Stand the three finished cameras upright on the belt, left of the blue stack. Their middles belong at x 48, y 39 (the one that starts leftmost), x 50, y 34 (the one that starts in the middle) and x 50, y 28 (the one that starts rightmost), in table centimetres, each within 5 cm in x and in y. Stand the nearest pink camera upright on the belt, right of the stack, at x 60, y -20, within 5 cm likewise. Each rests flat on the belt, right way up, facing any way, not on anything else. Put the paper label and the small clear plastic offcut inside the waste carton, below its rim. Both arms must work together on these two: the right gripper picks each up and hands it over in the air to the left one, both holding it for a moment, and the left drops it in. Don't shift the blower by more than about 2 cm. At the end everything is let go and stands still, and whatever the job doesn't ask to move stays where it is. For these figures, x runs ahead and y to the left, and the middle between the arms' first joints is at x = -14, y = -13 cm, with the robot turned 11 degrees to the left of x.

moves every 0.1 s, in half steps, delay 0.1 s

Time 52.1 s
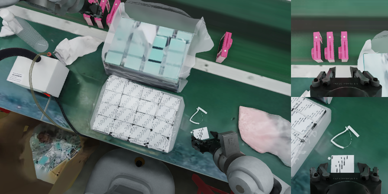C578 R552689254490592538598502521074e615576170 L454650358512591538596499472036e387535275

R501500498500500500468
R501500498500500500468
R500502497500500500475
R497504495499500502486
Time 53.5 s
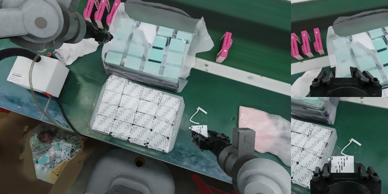C578 R543667257484590541598518499057e616571167 L468641330528587540585496448036e373533266

R432464529503542530490 L556490360498512466500
R431464527505542531490 L556494360495506461500
R429464526504540532490 L549504359491500455500
R431464525504540532490 L546508365490496451500e433578434
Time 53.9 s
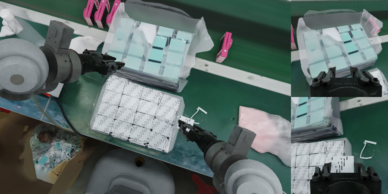C578 R530660263479585549587539470057e615576172 L479638305552577537578475443036e360541255

R431462527504542532490 L542514367485494450500e445574439
R431464525501542533490 L542508372487492448500
R429464526502540531490 L536508388488492455496
R429464526504540532490e466576539 L529514397488494463500
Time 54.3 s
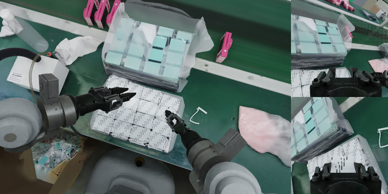C578 R517653269477579557562557447057e612584179 L488639281574556536566445450036e351553246

R433468519503536530490e460582531 L521510428492496472500
R440472517502534528490 L512512447493498483500
R456476514501524520490 L505506476497500492500
R470482511502516513490 L501504490
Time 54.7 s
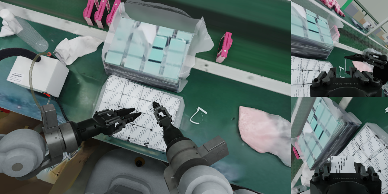C578 R505648273477573564534568435057e605597186 L492640268583544536556431454033e353556249

R486488507502508507490e478538494
R494496500e486530485
hold
R502496501
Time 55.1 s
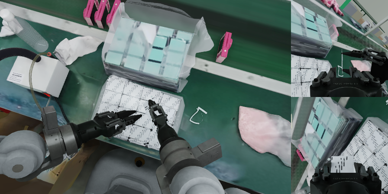C578 R502646274477572565528569434057e602603186 L493640267583543535556431454033e353557249

R502496501
R502496501
hold
hold
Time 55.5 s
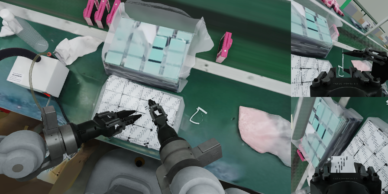C578 R502646274477572566528570434057e602603186 L492640267583543535556431454033e354557250

L514506505
L528514511
L539518516502500501491
L542522518502500501491
L538516514500500500491e535526536
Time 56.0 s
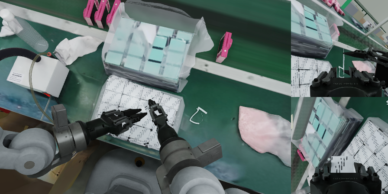C578 R502646274477572566528570434057e602603186 L498643269583544536556431455028e360558258

L527514515e518528516
L515506508
L507500504
L502498501501500498478
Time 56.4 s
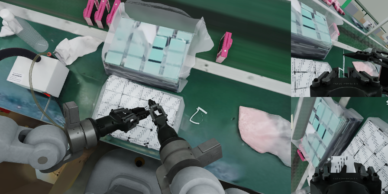C578 R502646274477572566528570434057e602603186 L502645271582544536556431455022e365562263

L502498501501500498478
L502498501500500500487
hold
hold
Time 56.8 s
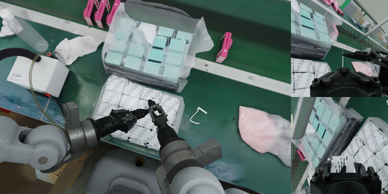C578 R502646274477572566528570434057e602603186 L503645271583543536556431454001e365562263

hold
hold
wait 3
R502500501500500500522
R502500501500500500522
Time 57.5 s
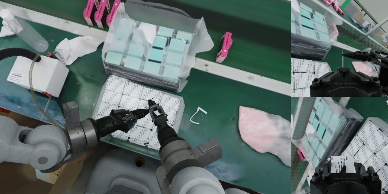C578 R502646274477572566528570434058e602603186 L503645271583543536556431454001e365562263

R500500500500500500518
R497500500500500500506 L504496495
L504496495
L503498497
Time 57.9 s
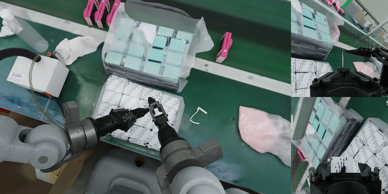C578 R503646274477572566528570434077e602603186 L502646271582544536557431455001e365562263

hold
hold
R508488488500498497500 L479490490
R515474473 L459482480
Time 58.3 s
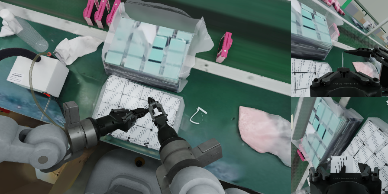C578 R503646274477572566528569434077e602603186 L502645271583543536556431454001e363561260

R535486475494492489500e512492468 L427486468501506508499
R551508481486488483500e511492470 L409492461501510514499
R576534498481484473494 L399506467501512520499
R590554504478480467494 L400520468502516523499
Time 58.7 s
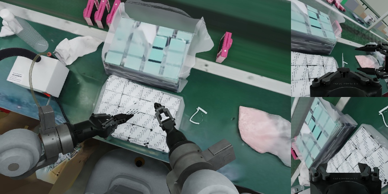C578 R510646269480578559540561432076e604600183 L486644265581549532558436450001e348558238

R600560513476478463491 L389528472503518527499
R600564507475478462494 L379530471505518531499e475482343
R600562510475478462492 L371532472505520534499e492460376
R597564508475478465494 L370536466504522535499
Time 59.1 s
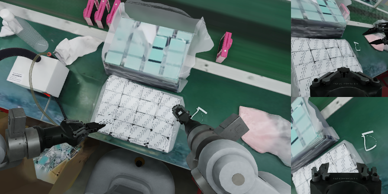C578 R529658270494591542565536432068e607593185 L463650258573564522562450439001e338556203

R590566510476480466492 L366540471504520535499
R588570505475480465495e496476544 L366542471504522535499
R563576504481484476495e494484540 L365544472504522535499e511428478
R543582506489490485500 L366548474505522536499e511422502
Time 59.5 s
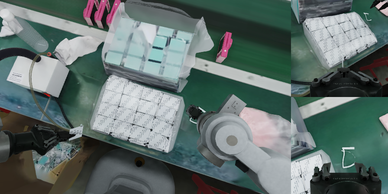C578 R546672271511596526580508440060e607591192 L436658251558580513561468427001e339548188

R520570499494496492500 L368554472504524538499
R504554495 L371556475504524538499
R497526497 L370560479504524538499
R498510496e504482511 L372564479503524540499e505462549
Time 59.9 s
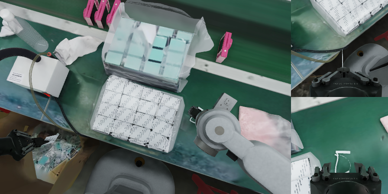C578 R550683271515596523582501442058e605591195 L410669245536593508552487416001e341536190

Re507474514 L377568483503526540499e503470569
L377572483504528541499
L376572484505526539499
L377572477503524540499
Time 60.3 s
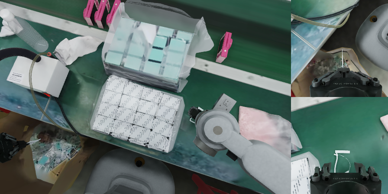C578 R551684271515596523581501442058e606589197 L384682243510599508536504407001e341533201

Re504478511 L375572479503524540499e500526579
Re504474514 L374574480504526541499e502538586
R503498503 L384566481502524537499
L398558480501522533499
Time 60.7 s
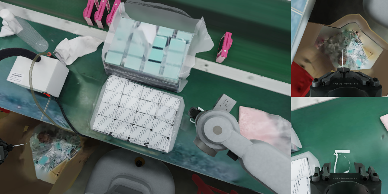C578 R551684271515596523581501442058e606586198 L361697240484598512515515402001e341539215

L421542487502514525499
Re502478513 L444528488501510517499
Re502478513 L470512492501504508499
R503498503 L487504494
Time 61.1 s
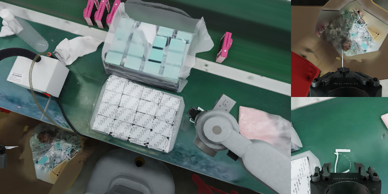C578 R550684271515596523582501442058e606585199 L347704238471594516503518402001e342546222

L496502499
hold
hold
hold
hold
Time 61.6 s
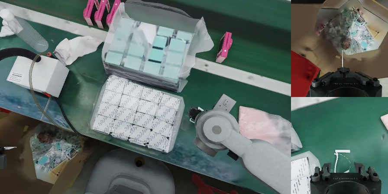C578 R550684271515596523582501442058e606584199 L346705238470594516503518402001e342547223

hold
hold
hold
L500500500500500500529
L500500500500500500529
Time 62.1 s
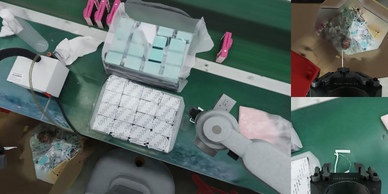C578 R550684271515596523582501442058e606584200 L346705238470594516503518402004e342547223

L500500500500500500523
L500500500500500500507
hold
hold
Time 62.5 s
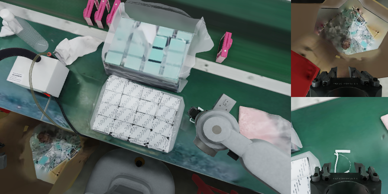C578 R550684271515596523582501442058e606584200 L346705238470594516503518402029e342547223

hold
hold
R499510502 L521486503498496493500
R499520502500498500500 L544474504498490487500
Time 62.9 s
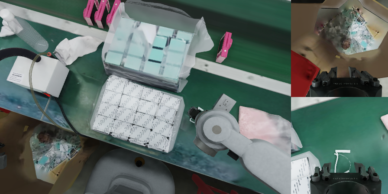C578 R550684271515596523582501442058e606584200 L347704237471594515504517401029e342546222

R500526500500496500500 L582454516498482475500
R501526498 L613440516498478463500
R501516498 L623428523499476459500
R500508497 L629428522496474459500e507444458
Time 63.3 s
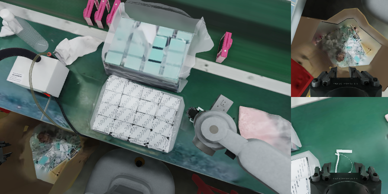C578 R550688271514596524582502443058e606585200 L362695238487599509520511403029e341537214

R500502500500498500467e501486508 L628426524497474460500e511452467
R500502500500498500467e501484511 L626426523497476460500
R502500501500500500476 L623426517497474460500
R503502497498500499484 L625426524499474459500
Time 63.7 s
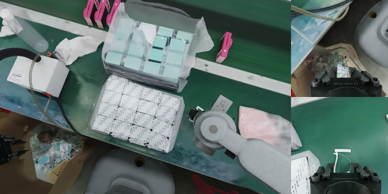C578 R550688272514596524583502444042e606584201 L387681241514599505541499409029e343529205

R503500497498500499484e501486508 L626430523497476460500
R503500497498498499484e501484508 L626432526497476460500e502492489
R503478500 L628436527497476460500e500500503
R500458500 L624440526496478465500
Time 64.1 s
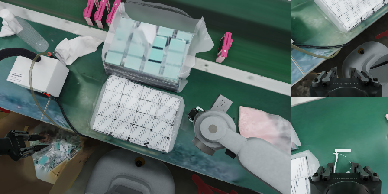C578 R550688271514596523583501444042e606582202 L413667246540591508556482419029e343528200

R493420502503502505490 L628444530498478463500
R485394502506506508490 L634446532498478463500
R457398507513512519490 L631454532496478465500
R428416509518516531490 L633456534496478465500
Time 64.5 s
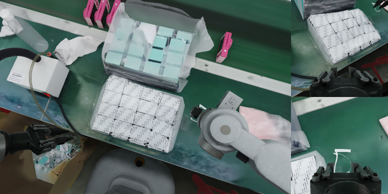C578 R546673271510596525581507441042e608577199 L439657252560579514563465431029e341533204

R418438503518518537490 L631458532496478465500e496554571
R414450502520520538490 L631458532498478466500e501560584
R411456499520522538490 L631458532498478466500
R410456496520522538490e498550456 L631458532496480465500
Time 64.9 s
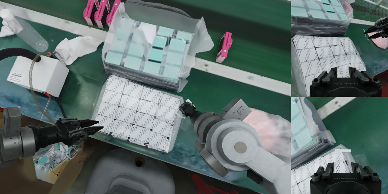C578 R529660274490592538566535434042e610578193 L465649260574562525563448443029e341546218

R410456496520520538490e493562457 L615464526496482468500
R409458498518520540490 L601468527497482473500
R422462498517518536490 L571478519497488482500
R432468496513514530490 L549484511499492486500
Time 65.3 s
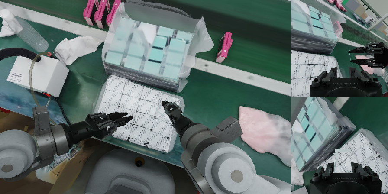C578 R512650275473580554542560432042e609588186 L488641266582547534558433453029e345561234

R450480493508510521490e481554476 L521492510500494494500
R464486495507506514490e480554477 L507498501
R480494496503504508490
R491498498 L502496501
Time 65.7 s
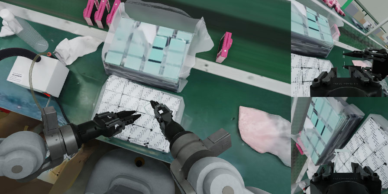C578 R503646274467572561529569434042e606596183 L492641267582544536557431455029e348566239

L502496501
L502496501
hold
hold
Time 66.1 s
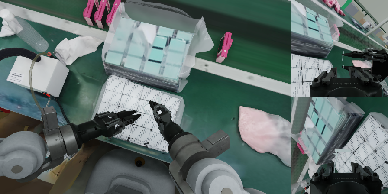C578 R502646274467572561528570434042e606597182 L492640267582544536556431455029e348566239

hold
L519510506
L539520513
L544522517501500498492
L538522517501500498492
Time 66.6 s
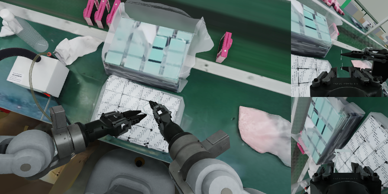C578 R502646274467571561528570434042e606597182 L498642268583544535556430455028e351570243

L519514511502500501494
L505506507
L499502504500498500478
L500502503500500500478
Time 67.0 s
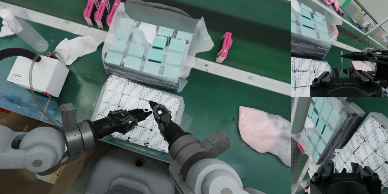C578 R502646274467571561528570434042e606597182 L501644270583543536556431454017e354575247

L500500503500500500487
L503498497
L503498497
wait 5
R501500498498500499522
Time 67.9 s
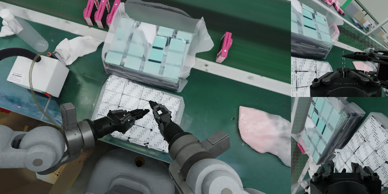C578 R502646274466571562528570434042e606597182 L501645270582544536557431455004e354575247

R501500498498500499522
R500500500500500500518
R502500501500500500506 L493506508
L493506508
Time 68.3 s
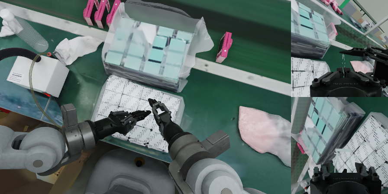C578 R502646274467572561528570434062e606597182 L502644269583543535555430454004e354575247

L495504506
L496504505
R511486488 L478494494
R520472475498498499500 L461484484
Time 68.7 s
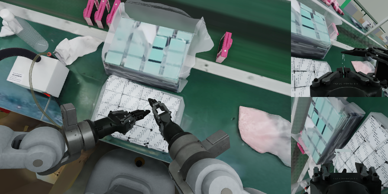C578 R502646274467572561528569434062e606597182 L501644270583543536556431454004e353573246

R545472473496492486500 L425486467501506508496
R566480476495488475500e518470470 L398494453501514517496
R588490487495484464500e515470476 L381514457502518525496
R596502488493480459500 L383526461503520530496
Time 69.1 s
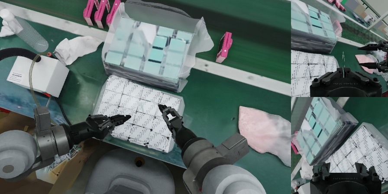C578 R512643268472578556541562433062e610591177 L483643264581550531559436450004e345559232

R590504497493482462500 L379534466504522532496
R584504499494486468500 L377536467504522532496
R558502498494490476500 L377536470505522534496e504416440
R543502500497494482500 L376538469505522534496e511420454
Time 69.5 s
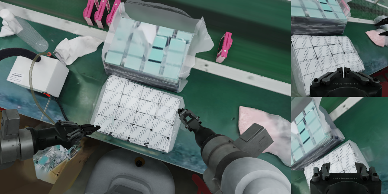C578 R529644266486586548563546437062e612584176 L459650256572567521562452438004e341541213

R518502500499498492500 L374540467504522535496
R506500500 L375544470502522534496
L376546471504522535496
L375550473504522535496
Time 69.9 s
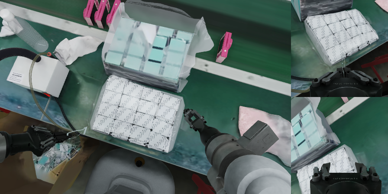C578 R532644266490587547566541438062e613583176 L433658250556582513560470426004e343528206

L379554474504524535496e514466515
Re504486501 L378558478504524538496e512476529
Re504484501 L380562480504524538496
L381564478504526538496
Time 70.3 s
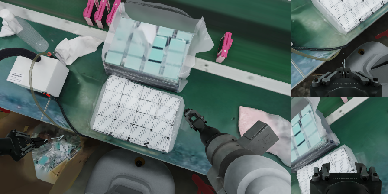C578 R533644266490588547566541438062e613582176 L408669245534594508552488415004e345522208

L384568478503526540496
L387570478503524540496
L387572481503526540496
L384572478503526540496
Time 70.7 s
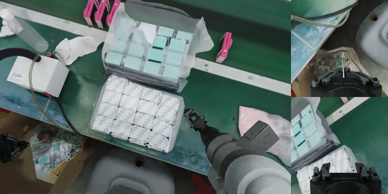C578 R533644266490588547566541438062e613581177 L385683243508599508535505406004e345526216

L385572479504526538496e497554558
Re504486501 L385572477503524540496e497564556
Re504484501 L397564481502522537496
L411554486503520530496
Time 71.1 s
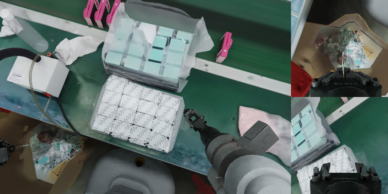C578 R533644266490587547566541438062e614580177 L362697240482598512515515402004e344538225

L432538486500514521496
L450528488500510516496
L474514496501504508496
L489506491
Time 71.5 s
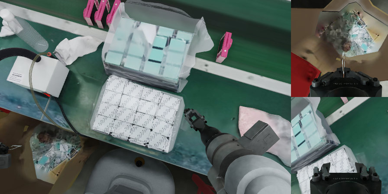C578 R533644266490587547566541438062e614580177 L351704238471594516503518402004e343547229

L497500497
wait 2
L498500496
hold
L500500497500500500540
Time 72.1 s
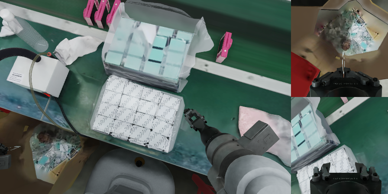C578 R533644266490587547566541438062e614579177 L350704238470594516503517402004e343548229

L500500497500500500540
L501500498500500500533
L500500500500500500514
hold
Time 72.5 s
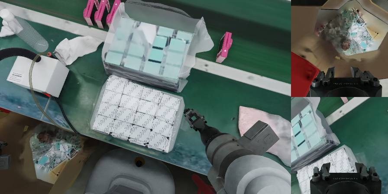C578 R533644266490587547566541438062e614579177 L349704238470594516503517402042e343548229

hold
hold
hold
L500480500
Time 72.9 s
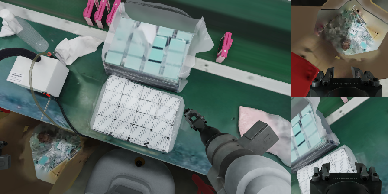C578 R533644266490587547566541438062e614579177 L349704238470594516503517402043e344547229

L500458500
L502434501
L507422504
L510434504
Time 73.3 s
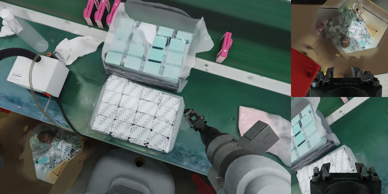C578 R533644266490587547566541438062e614579177 L348695237469594515503517402043e344539227

L511454502
L510480504e511474509
L505492504e508490512
L503500503
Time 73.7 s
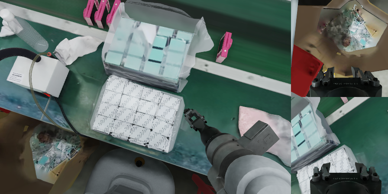C578 R533644266490587547566541438062e614579177 L349687237469594515503517402043e347529225

L503500503
hold
hold
hold
hold
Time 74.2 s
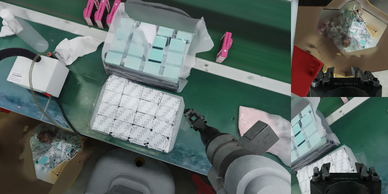C578 R533644266490587547566541438062e614579177 L349687237469594516503517402043e347529226

hold
hold
hold
hold
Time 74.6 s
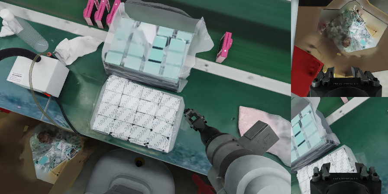C578 R533644266490587547566541438062e614579177 L349687237470594516503517402043e347529226

hold
hold
hold
hold
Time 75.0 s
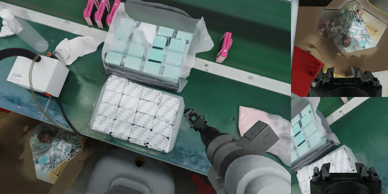C578 R533644266490587547566541438062e614579177 L349687237470594516503517402043e347529226

hold
hold
hold
hold
